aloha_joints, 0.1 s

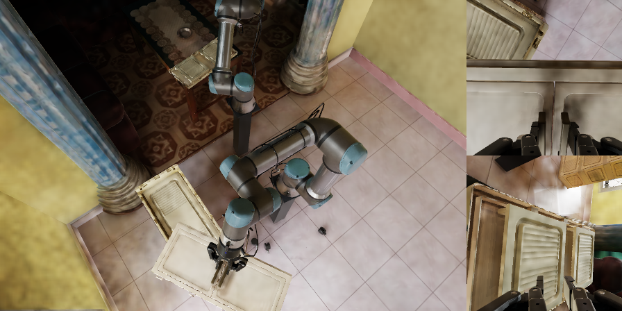R joints -33 -40 72 -75 -66 -69, -92 -892 609, 71 34 -62, 55 28 79, 28. L joints 102 -91 80 -101 -78 -27, 518 599 1076, 32 28 -91, -66 75 0, 37. Camera 540 727 2162, -19 -41 -89, -91 42 0
[1.774, -1.588, 1.394, -1.762, -1.366, -0.466, 0.42, -0.573, -0.702, 1.256, -1.305, -1.149, -1.209, 0.32]

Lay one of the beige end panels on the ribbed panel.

[1.774, -1.588, 1.394, -1.762, -1.366, -0.466, 0.00, -0.649, -0.637, 1.213, -1.365, -1.140, -1.168, 0.32]
